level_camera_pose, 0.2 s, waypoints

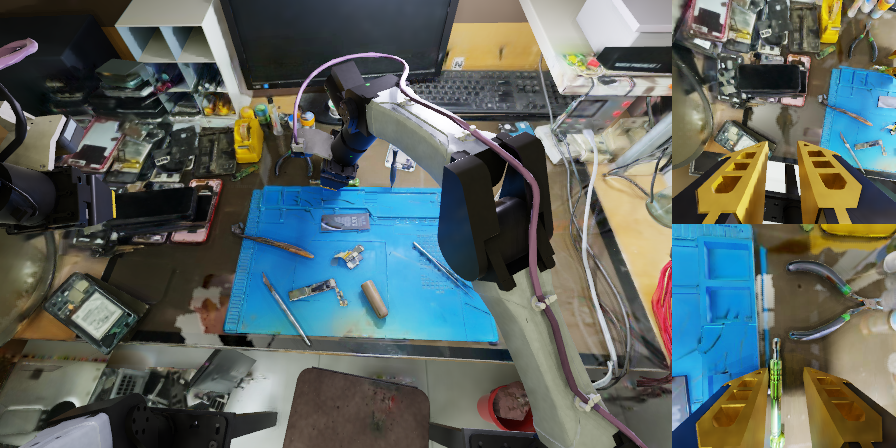R -41 531 423, -44 89 13, 7 -11 99, 30. L -334 338 222, -5 91 41, 99 0 11, 25. Camera 552, -4 87 49, 100 4 0
R490633356456589513507489599030 L417584305495591541599500511025

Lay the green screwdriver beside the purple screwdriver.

R490634355457589511507491599029 L417584305495591541599500512025
